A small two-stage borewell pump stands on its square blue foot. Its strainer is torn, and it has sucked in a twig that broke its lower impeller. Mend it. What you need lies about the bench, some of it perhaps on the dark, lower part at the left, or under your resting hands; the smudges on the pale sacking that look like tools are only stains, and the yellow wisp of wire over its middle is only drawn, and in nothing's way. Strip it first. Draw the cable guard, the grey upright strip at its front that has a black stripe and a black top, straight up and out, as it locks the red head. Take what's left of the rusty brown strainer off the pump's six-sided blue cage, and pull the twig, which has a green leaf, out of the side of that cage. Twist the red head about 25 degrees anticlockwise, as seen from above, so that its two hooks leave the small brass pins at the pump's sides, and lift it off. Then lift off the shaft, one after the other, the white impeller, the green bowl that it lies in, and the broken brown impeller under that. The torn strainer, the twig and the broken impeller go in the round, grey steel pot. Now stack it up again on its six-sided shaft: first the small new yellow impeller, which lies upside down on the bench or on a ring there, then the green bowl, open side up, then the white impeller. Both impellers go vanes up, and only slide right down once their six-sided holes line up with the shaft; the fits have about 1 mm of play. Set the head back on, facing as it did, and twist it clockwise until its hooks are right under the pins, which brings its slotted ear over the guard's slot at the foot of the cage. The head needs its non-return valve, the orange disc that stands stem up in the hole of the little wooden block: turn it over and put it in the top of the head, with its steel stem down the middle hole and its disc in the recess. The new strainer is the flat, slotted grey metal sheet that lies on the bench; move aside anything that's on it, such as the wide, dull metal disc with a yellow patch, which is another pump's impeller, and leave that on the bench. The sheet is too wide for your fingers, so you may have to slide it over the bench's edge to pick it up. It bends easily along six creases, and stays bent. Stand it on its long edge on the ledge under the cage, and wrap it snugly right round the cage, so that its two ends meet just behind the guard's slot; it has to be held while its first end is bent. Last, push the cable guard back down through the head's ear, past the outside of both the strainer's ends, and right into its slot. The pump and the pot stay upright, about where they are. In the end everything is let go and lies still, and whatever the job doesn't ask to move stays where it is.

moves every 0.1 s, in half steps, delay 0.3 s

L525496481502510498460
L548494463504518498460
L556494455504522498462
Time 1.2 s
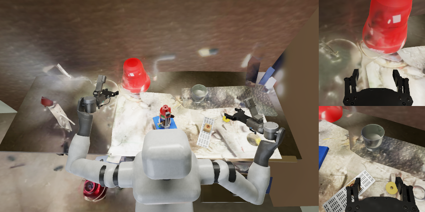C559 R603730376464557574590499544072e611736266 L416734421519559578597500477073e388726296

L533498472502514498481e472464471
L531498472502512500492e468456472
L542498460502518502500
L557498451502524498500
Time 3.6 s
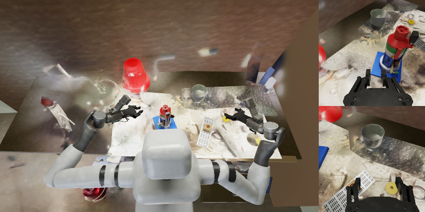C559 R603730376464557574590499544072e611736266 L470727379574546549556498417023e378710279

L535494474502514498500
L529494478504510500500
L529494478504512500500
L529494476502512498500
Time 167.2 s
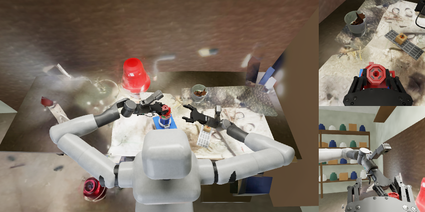C559 R528704362411458515516500599068e630691301 L508727381575557535541501409036e388680318

Le500508500
Le498510500
hold
hold
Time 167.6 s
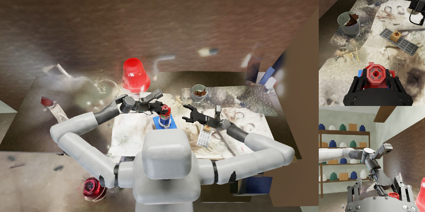C559 R528704362411458515516500599068e630691301 L508728381578557526532501405036e389679319

hold
hold
L500500498500500500515
L500500498500500500515
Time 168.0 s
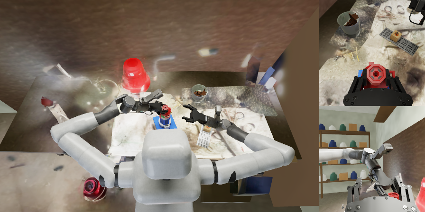C559 R528704362411458515516500599068e630691301 L508728381578558526531501405036e389680319

L500500500500500500513
hold
hold
hold
hold
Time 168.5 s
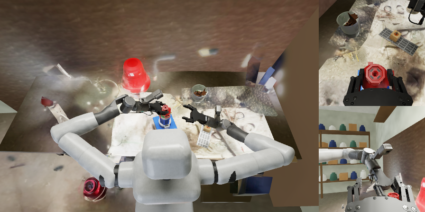C559 R528704362411458515516500599068e630691301 L508728380578558526531501405050e388680319

L488476497
L477452491
L483444489501504488500
L493454486501508478500
L499470486498508472500
L503474486496510468500
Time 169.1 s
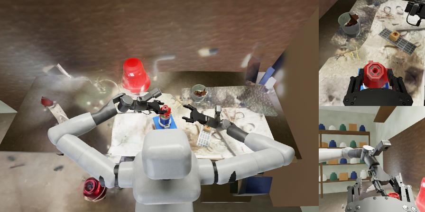C559 R528704362411458515516500599068e630691301 L505724380577558526531500405050e387679317

L505478484496510466476
L505480486496510466476
L505480484496510466485
L505480486496510468500
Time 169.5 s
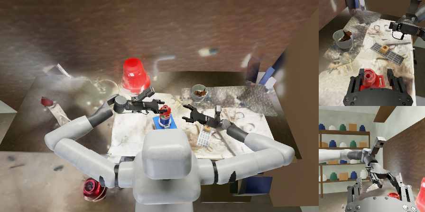C559 R528704362411458515516500599068e630691301 L506715376589541519524494403050e384682312

L505480484496510468500
L507480484496512466500e504536508
L509480483496512466500e509540512
L509480485496510466500
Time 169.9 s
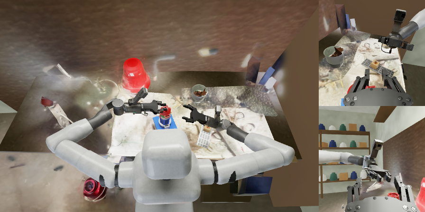C559 R528704362411458515516500599068e630691301 L507709372598515511513487402027e383688311

L507478484496510466500
L507480482496512466500
L509480481496512466500
L509480483496512468500
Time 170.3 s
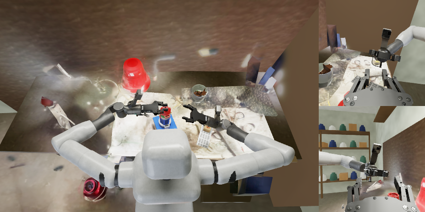C559 R528704362411458515516500599068e630691301 L509704369599490502501484401027e385695314

L506488492499506482500
hold
hold
hold
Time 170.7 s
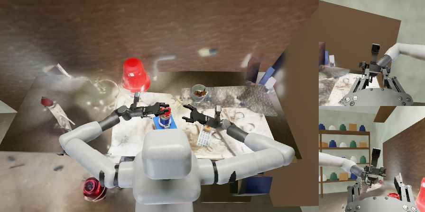C559 R528704362411458515516500599068e630691301 L510699365595468495489483402027e388701317

hold
R498502500500498500500e498500502
R494510494500494494500e500500502
R489520491497492486500e500496500
R485530485497488480500e502494496
R485540483497486474500e502494496
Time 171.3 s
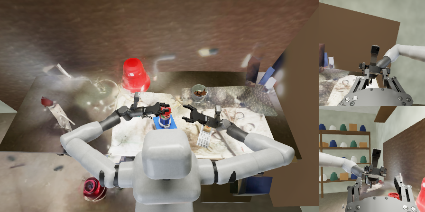C559 R528704362410458514516500599068e629691301 L510699365594467495489484402027e389701318

R487550483494486468500e502492494
R493560482494486462500e504490492
R499572484494488456500e503490490
R507580490493490452500e503490490
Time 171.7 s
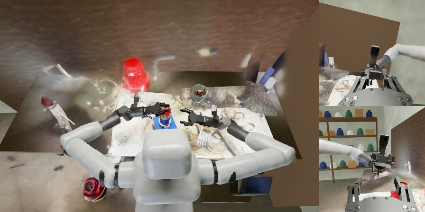C559 R525711359404471507507501600068e630690301 L510699365594467495489484402027e389701318

R520586495493492448500e501492490
R534592502493496446500e503492490
R551592511495502444500e503492488
R565590516495506442500e503492488
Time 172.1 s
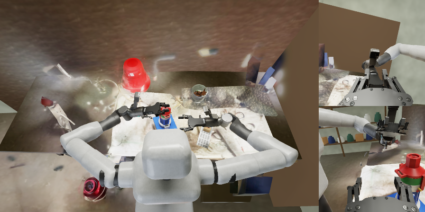C559 R524726355400503498498507600068e630688299 L510699365594467495489484402027e389701318

R577582524495508442500e503492488
R586574531497512444500e501494490
R596562537499516446500e501494488
R600552539501520448500e503496488
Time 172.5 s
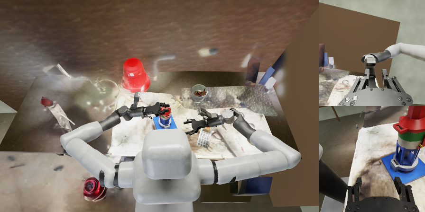C559 R537749356413549496503513599068e631687297 L510699365594467495489484402027e389701318

R600540539501522454500e501496488
R596526535502520460500e501498490
R590518533502520464500e502498492
R580510530502518468500e502498494
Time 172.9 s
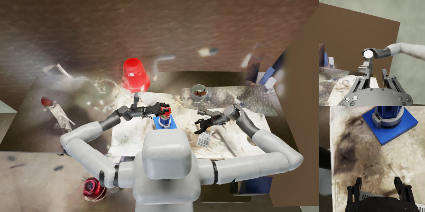C559 R554761362436577503517511598068e631686295 L510699365594467495489484402027e389701318

R565504524505516476500e502500494
R547498517503512484500e502500492
R529500508501508490500e500500496
R510500503e500500500
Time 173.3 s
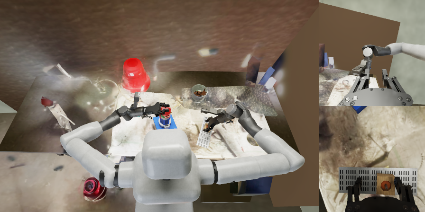C559 R573766368460591510533504594068e631685293 L510699365594467495489484402027e389701318

R504500502
hold
hold
hold
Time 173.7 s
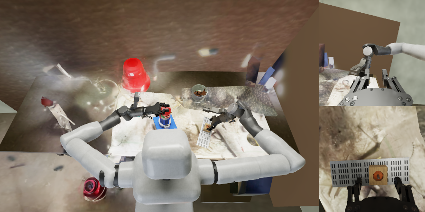C559 R580766370469594514539499592068e631685292 L510699365594467495489484402027e389701318

R500510502
R500520502
R500524500
R500522500
R498518500
R498518500
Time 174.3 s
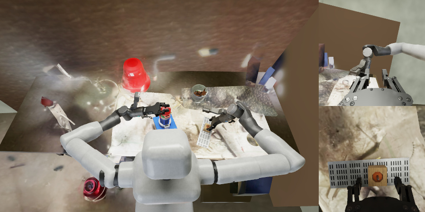C559 R580768371469594515539499592068e631685293 L510699365594467495489484402027e389701318

R500516500
R500514500500498500500
R500512502
R500512500
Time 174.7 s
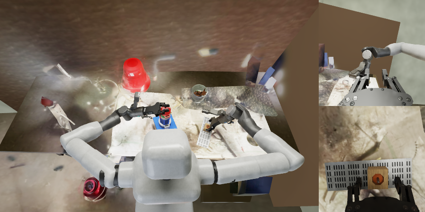C559 R580771371469594515539499592068e631685294 L510699365594467495489484402027e389701318

R500512500
R500510500
R500510500
R498510500
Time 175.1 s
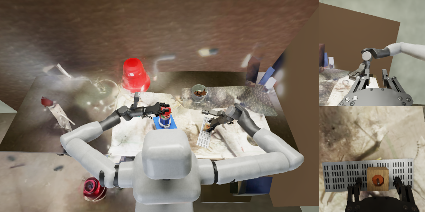C559 R580774371469594515538498592068e631685295 L510699365594467495489484402027e389701318

R498506500
R500506500
R500508500
R500510500
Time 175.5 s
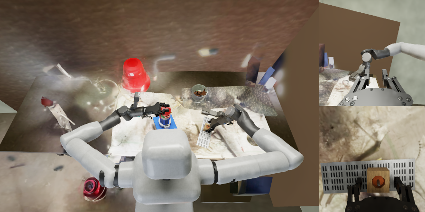C559 R580776371469594515538498592068e631685296 L510699365594467495489484402027e389701318

R500510500
R500510500
R498510500
R498508500
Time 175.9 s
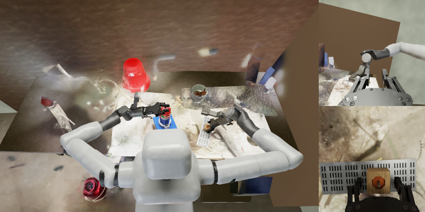C559 R580777371469594515538498592068e631685296 L510699365594467495489484402027e389701318

R500504500498500500460
R500502502498500500460
R500502500500500500460
R498502498500500500460e502508496
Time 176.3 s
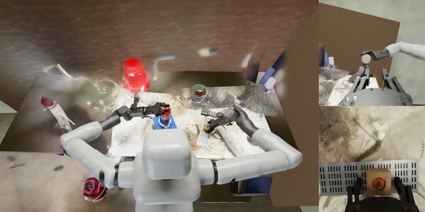C559 R580779371469594514538499592061e631685297 L510699365594467495489484402027e389701318

R498502498500500500460
R498502498500500500460
hold
hold
